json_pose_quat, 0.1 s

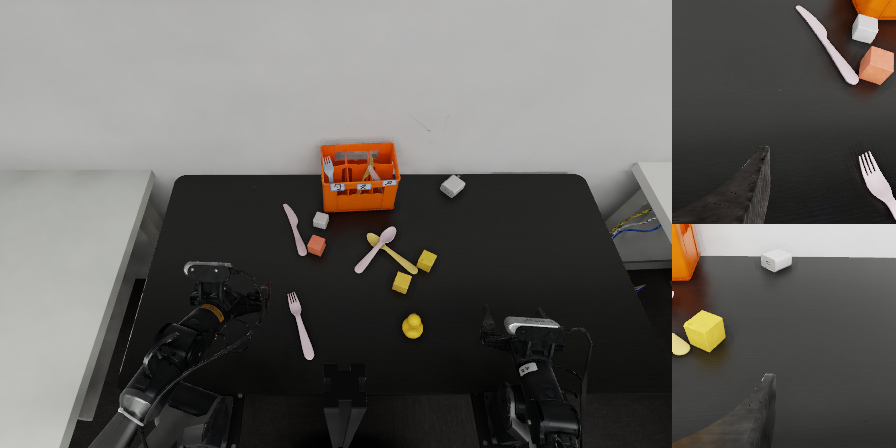R 170 -314 118, 92 -10 -39, -8 -100 5, 100. L 222 236 146, 72 -22 -66, -16 -98 15, 100. Camera -97 46 880, 54 0 -84, -1 -100 0
{"right": {"position": [0.170, -0.314, 0.118], "rotation": [0.043, 0.832, -0.022, 0.553], "gripper": 0.100}, "left": {"position": [0.222, 0.236, 0.146], "rotation": [0.100, 0.911, -0.043, 0.398], "gripper": 0.100}}

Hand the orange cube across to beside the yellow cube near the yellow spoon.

{"left": {"position": [0.251, 0.212, 0.143], "rotation": [0.087, 0.928, -0.081, 0.353]}}
